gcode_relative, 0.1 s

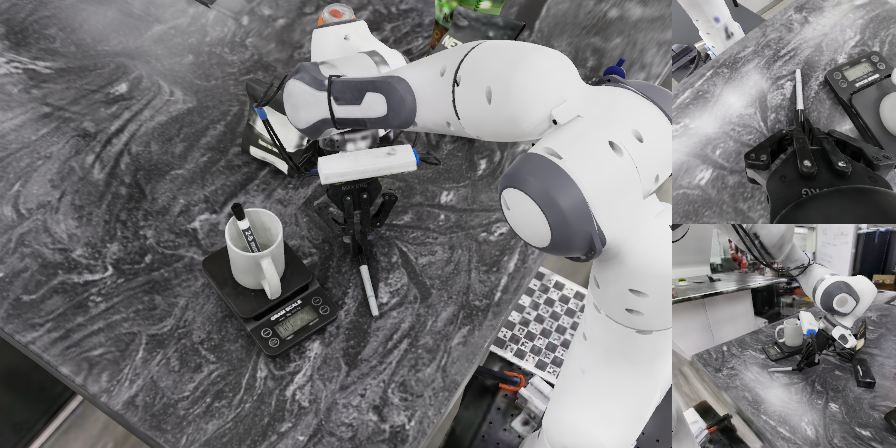R 414 -92 17, -35 41 -84, 76 65 0, 12. Camera 60 600 1186, 28 -50 -82, -87 -50 0

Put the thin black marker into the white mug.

G91 G1 X2.3 Y2.5 Z14.2 A-1.2 B-1.4 C0.3 S0.0
